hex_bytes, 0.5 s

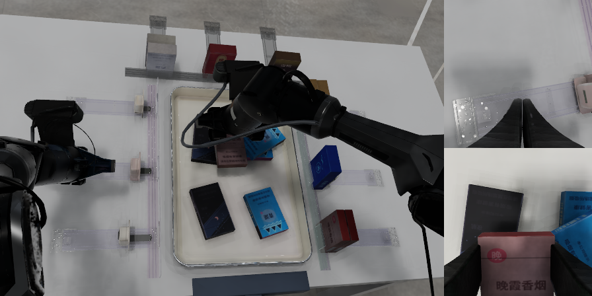R 152 651 389, -3 96 27, 99 0 14, 48. L -94 678 309, 27 86 44, 96 -26 -8, 0. Camera 719, 19 87 46, 98 -21 0

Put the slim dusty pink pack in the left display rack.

51E94674B8947DD5468F07D47C9865800800800FFF
